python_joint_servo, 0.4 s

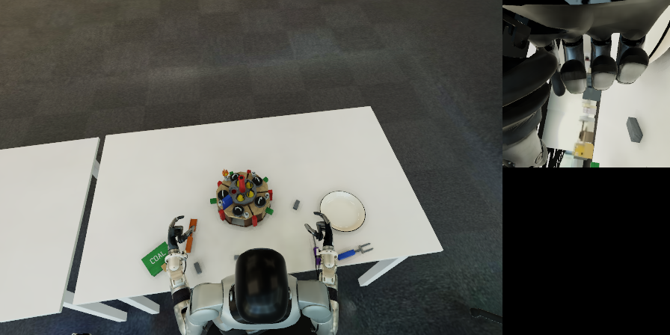R joints 20 -17 -10 -8 8 -6 4, 292 -202 117, 64 77 1, -77 64 0, 50, tips -15 -65 138, -16 -129 135, 2 -82 86, 16 -84 82, 28 -86 76. L joints 17 19 20 -4 -14 2 -11, 297 258 115, 71 -69 15, 71 71 -6, 50, tips 13 66 138, 10 129 135, 17 82 84, 30 83 78, 44 87 71. Camera -136 10 1121, 56 0 -83, -2 -100 -2
right.servo_j([0.341, -0.297, -0.178, -0.137, 0.137, -0.098, 0.075])
right.gripper.move(0.050)
right.move_thumb(-0.015, -0.065, 0.138)
right.move_index(-0.016, -0.129, 0.135)
right.move_middle(0.002, -0.082, 0.086)
right.move_ring(0.016, -0.084, 0.082)
right.move_little(0.028, -0.086, 0.076)
left.servo_j([0.296, 0.326, 0.344, -0.078, -0.248, 0.035, -0.183])
left.gripper.move(0.050)
left.move_thumb(0.013, 0.066, 0.138)
left.move_index(0.010, 0.129, 0.135)
left.move_middle(0.017, 0.082, 0.084)
left.move_ring(0.030, 0.083, 0.078)
left.move_little(0.044, 0.087, 0.071)

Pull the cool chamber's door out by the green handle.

right.servo_j([0.317, -0.380, -0.099, -0.354, 0.025, 0.231, 0.020])
right.gripper.move(0.041)
right.move_thumb(-0.015, -0.068, 0.138)
right.move_index(-0.016, -0.127, 0.135)
left.servo_j([0.296, 0.327, 0.346, -0.078, -0.248, 0.035, -0.183])
left.gripper.move(0.048)
